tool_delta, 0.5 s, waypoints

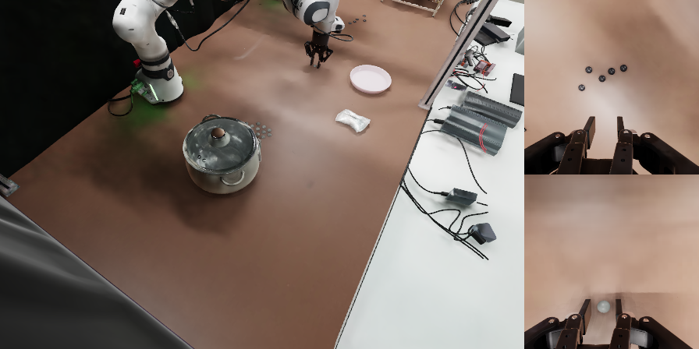R 260 841 1179, -1 100 0, 83 1 -56, 34. L 507 676 1634, 0 100 0, -97 0 -26, 31. Camera 855, 0 84 54, 100 0 0

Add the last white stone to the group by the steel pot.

R499499500500500499466 L501500500500500500499
